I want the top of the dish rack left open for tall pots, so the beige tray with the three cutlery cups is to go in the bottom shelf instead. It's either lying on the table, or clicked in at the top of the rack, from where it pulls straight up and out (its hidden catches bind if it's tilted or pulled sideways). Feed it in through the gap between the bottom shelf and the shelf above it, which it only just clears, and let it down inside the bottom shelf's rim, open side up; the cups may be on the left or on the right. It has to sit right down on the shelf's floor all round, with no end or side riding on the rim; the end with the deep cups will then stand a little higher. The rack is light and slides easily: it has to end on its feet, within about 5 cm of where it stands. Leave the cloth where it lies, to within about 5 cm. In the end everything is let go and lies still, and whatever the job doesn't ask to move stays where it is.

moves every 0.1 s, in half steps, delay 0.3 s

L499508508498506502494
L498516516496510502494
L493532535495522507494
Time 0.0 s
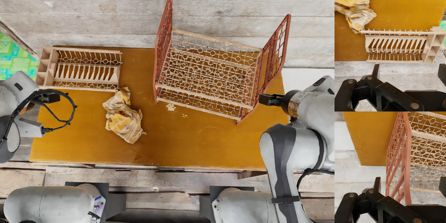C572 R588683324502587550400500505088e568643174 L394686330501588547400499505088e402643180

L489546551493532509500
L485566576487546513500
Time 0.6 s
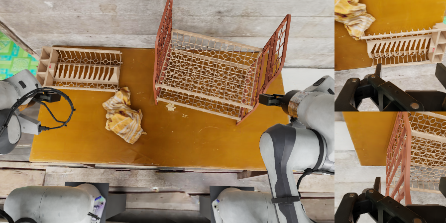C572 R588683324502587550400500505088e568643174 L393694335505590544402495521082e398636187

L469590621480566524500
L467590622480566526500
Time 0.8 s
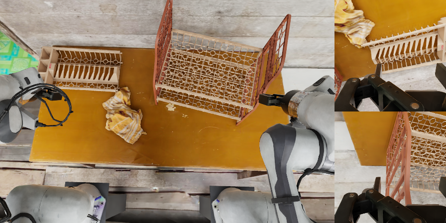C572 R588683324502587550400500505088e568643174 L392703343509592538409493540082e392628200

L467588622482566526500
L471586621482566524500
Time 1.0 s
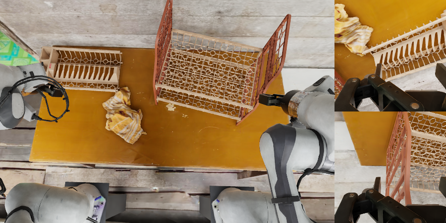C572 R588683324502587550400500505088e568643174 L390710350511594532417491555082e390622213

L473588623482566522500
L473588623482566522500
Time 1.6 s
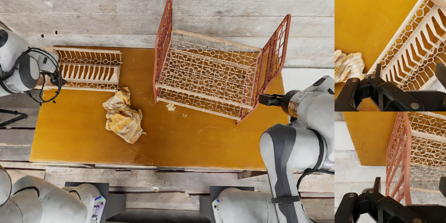C572 R588683324502587550400500505088e568643174 L384731372507599515456490589082e398617255

L477572599484552518500
L482558582487542513500
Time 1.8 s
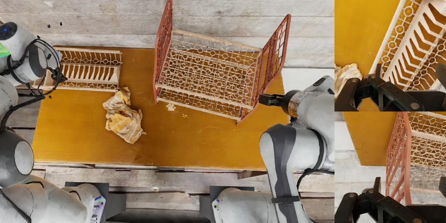C572 R588683324502587550400500505088e568643174 L382738380504599510472492596082e405621269

L484546568489536507500
L489528549492526503500
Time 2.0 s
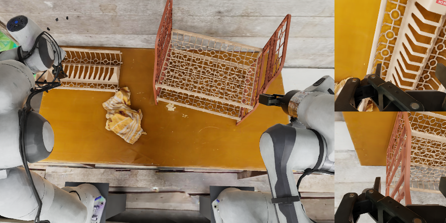C572 R588683324502587550400500505088e568643174 L381743385500600506483494598082e409624277

L493516537494520501500
L498504524496512498500
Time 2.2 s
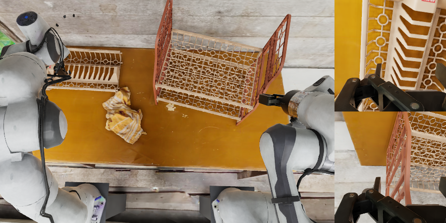C572 R588683324502587550400500505088e568643174 L379749391495600502496497600082e413630287

L501496514498508496500
L503494510497504494500
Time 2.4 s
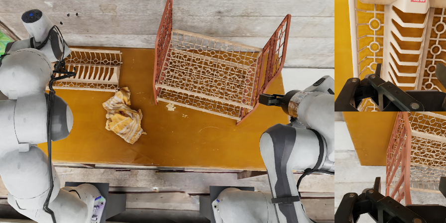C572 R588683324502587550400500505088e568643174 L378751394493600501501499600082e414633290

L503494506499504494500
L503494506
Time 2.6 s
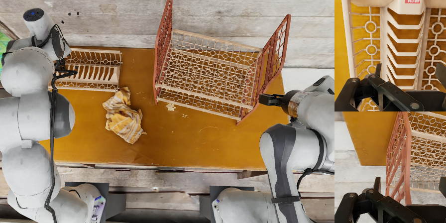C572 R588683324502587550400500505088e568643174 L378752395492600501503500600082e414634292

L503496506
L505494506
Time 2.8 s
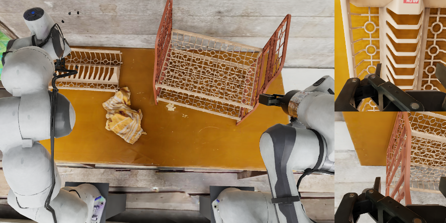C572 R588683324502587550400500505088e568643174 L378752395493600500503500600082e414634292

L505494506
L505494506
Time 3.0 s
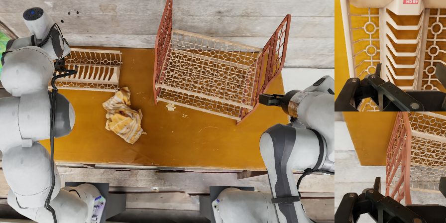C572 R588683324502587550400500505088e568643174 L378752395493600500504500600082e414634292

L505494506
L505494506
L504496504
L502496504
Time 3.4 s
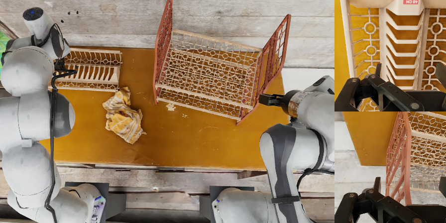C572 R588683324502587550400500505088e568643174 L378752395493600500504500600082e414634292

hold
hold
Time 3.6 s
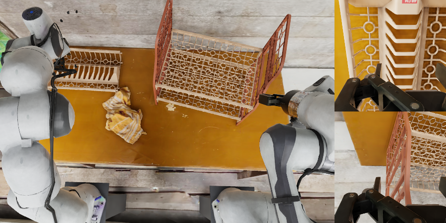C572 R588683324502587550400500505088e568643174 L378751396494600501504500600082e413634292

hold
hold
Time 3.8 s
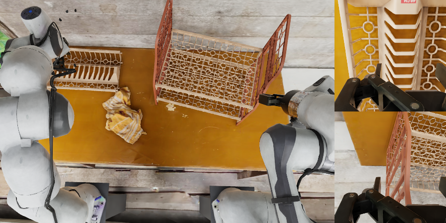C572 R588683324502587550400500505088e568643174 L378751396495600501505500600082e413634292

hold
hold
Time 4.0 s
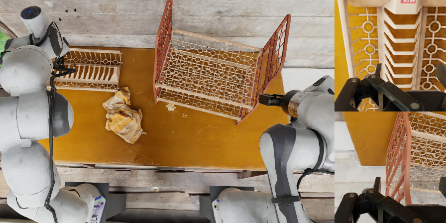C572 R588683324502587550400500505088e568643174 L379751396495600500505500600082e413634292

hold
L498518498
L496536498
L494560499
L490578499
L488580501
L488574501
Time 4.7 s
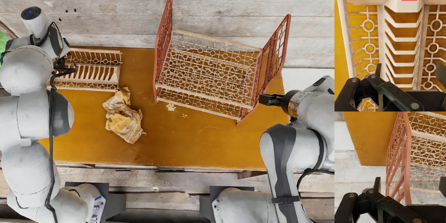C572 R588683324502587550400500505088e568643174 L379754395496600499505501600082e413635293

L492558501
L494542503
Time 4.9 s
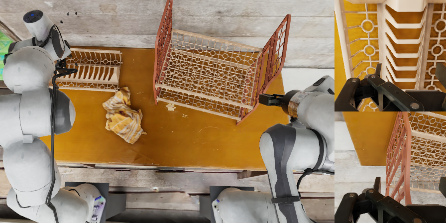C572 R588683324502587550400500505088e568643174 L378759395496600499505501600082e413637296

L496522502504500502460
L496508504504500502460
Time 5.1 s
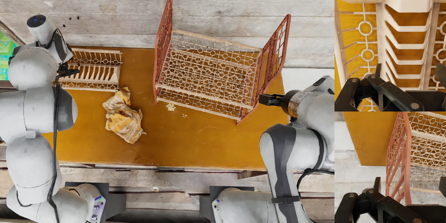C572 R588683324502587550400500505088e568643174 L377765395496600499505501600082e413639298

L496500504504500502460
L496498504504500502460
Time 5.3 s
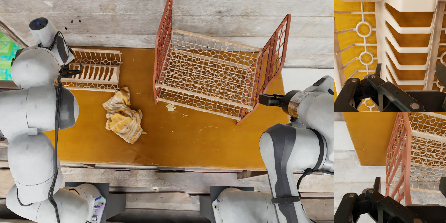C572 R588683324502587550400500505088e568643174 L377768395496600499505502600082e413641299

L498500500504500502460
L498500500504500502460
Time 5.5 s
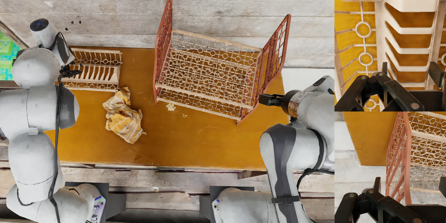C572 R588683324502587550400500505088e568643174 L377768395496600499504501600063e413641300

L498500500504500502460
hold
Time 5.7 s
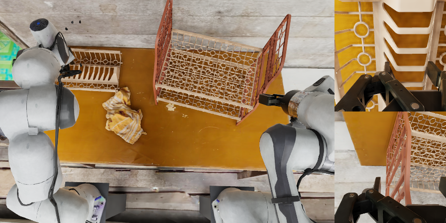C572 R588683324502587550400500505088e568643174 L377768396496600499504501600060e413641300

hold
hold
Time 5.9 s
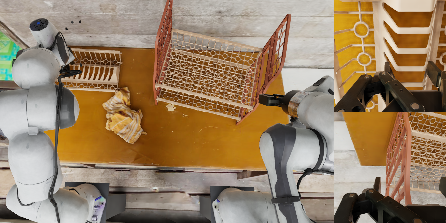C572 R588683324502587550400500505088e568643174 L377768396496600499504501600060e413641300

L498502496
L500502496
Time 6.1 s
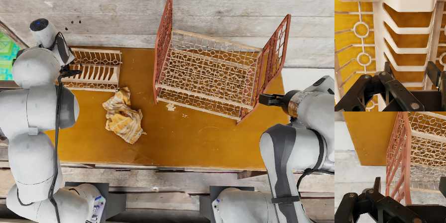C572 R588683324502587550400500505088e568643174 L377767396496600500504501600060e413641300

L499502494
L501500494
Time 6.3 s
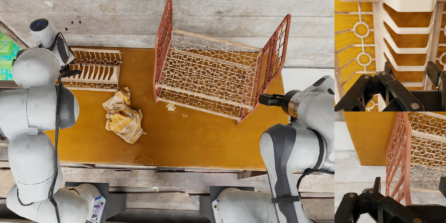C572 R588683324502587550400500505088e568643174 L377767396495600500504500600060e413641300

L501500494
L501500494
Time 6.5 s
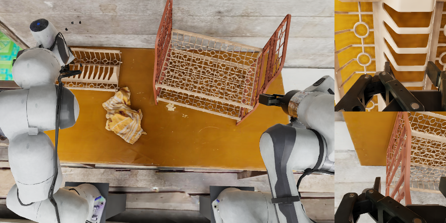C572 R588683324502587550400500505088e568643174 L377768396495600501504500600060e413641300

L501500494
L501500494
L501500494
L501500494
L501502494
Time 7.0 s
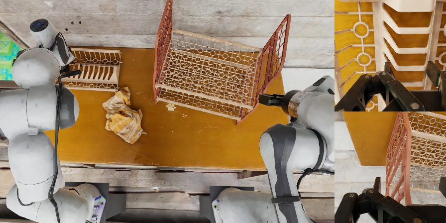C572 R588683324502587550400500505088e568643174 L377768396495600501504499600059e413641299

L501502494
L501502494
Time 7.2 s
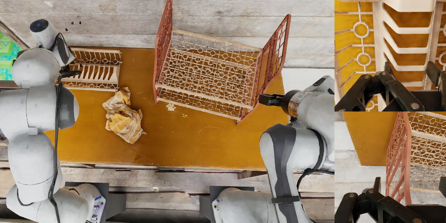C572 R588683324502587550400500505088e568643174 L377767396495600501504499600059e413641299

L501502494
L501502494
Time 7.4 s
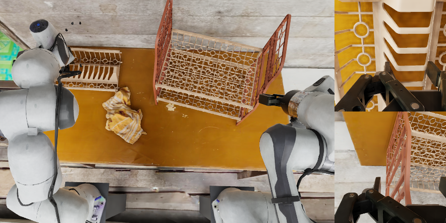C572 R588683324502587550400500505088e568643174 L377767396495600502504499600059e413640299

L502488496
L500476496
L500454498
L500432500
L500400502
L498376500
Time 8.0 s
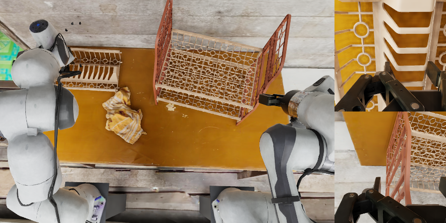C572 R588683324502587550400500505088e568643174 L377767396495600502504498600059e413640299

L496370500
L496376500
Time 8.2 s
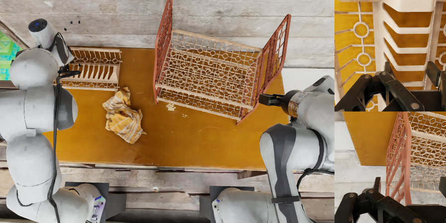C572 R588683324502587550400500505088e568643174 L377764396496600502505498600059e412638297

L494400503
L492424503499496506490
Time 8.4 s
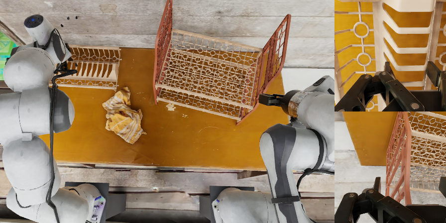C572 R588683324502587550400500505088e568643174 L378756396497600502506498600059e411635294

L490450505497496506490
L490468505497496508490
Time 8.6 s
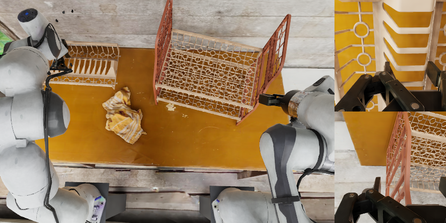C572 R588683324502587550400500505088e568643174 L378749396498600503506497600059e410632290

L490476505497496508490
L490476505497496508490
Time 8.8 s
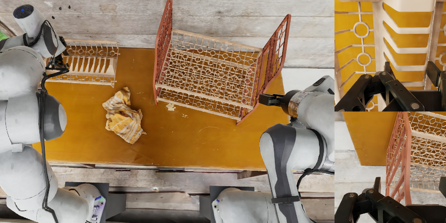C572 R588683324502587550400500505088e568643174 L378746396498600503506497600059e410631289

L490476505497496506490
L488476505497496506490
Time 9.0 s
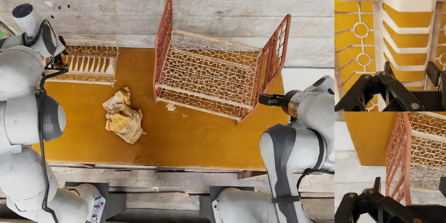C572 R588683324502587550400500505088e568643174 L378745396498600503506497600059e410631288

L488476505497496506490
L488476505497496506490
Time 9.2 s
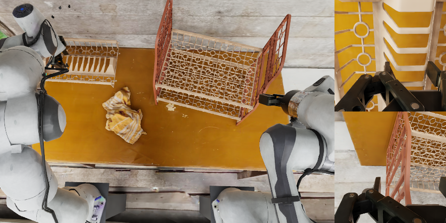C572 R588683324502587550400500505088e568643174 L378745396498600503506497600059e410631288

L488476505497496506490
L491476507497496506490
L495480509
L499488506
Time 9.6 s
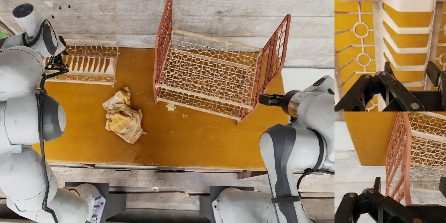C572 R588683324502587550400500505088e568643174 L378745395497600503505498600059e410631288

L500496504
hold
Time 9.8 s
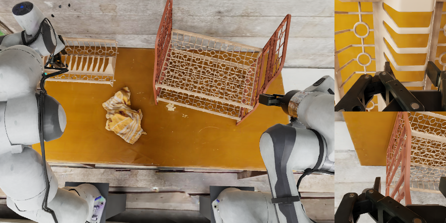C572 R588683324502587550400500505088e568643174 L377743396496600502505498600059e410631288

hold
hold
